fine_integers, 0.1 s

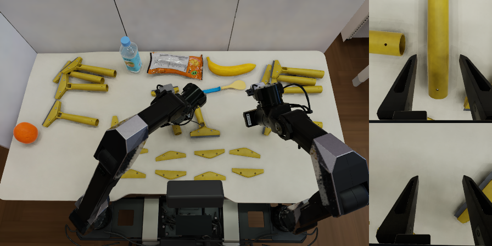R 337 -211 66, 48 14 -87, 28 -96 0, 51. L 332 61 41, 32 10 -94, 30 -95 0, 51. Camera -3 2 857, 36 2 -93, 1 -100 -2
33698,-21140,6616,-29334,-4184,-7877,5071,33205,6124,4057,-30112,-4575,-5225,5096

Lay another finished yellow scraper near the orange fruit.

33720,-21140,6606,-29334,-4187,-7871,5166,33081,6043,2221,-30120,-4557,-5229,4220
